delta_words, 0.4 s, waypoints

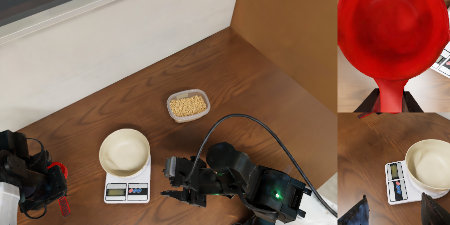R -2 548 105, -85 53 7, 9 1 100, 47. L -289 604 91, 5 100 3, 86 -6 50, 18. Camera 792, 0 88 48, 100 0 0

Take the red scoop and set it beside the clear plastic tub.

R left 33 down 12 near 6 tipaway 1 ccw 3 tipleft 1 close 2 L right 57 up 26 tipnear 1 ccw 23 tipleft 1 close 18
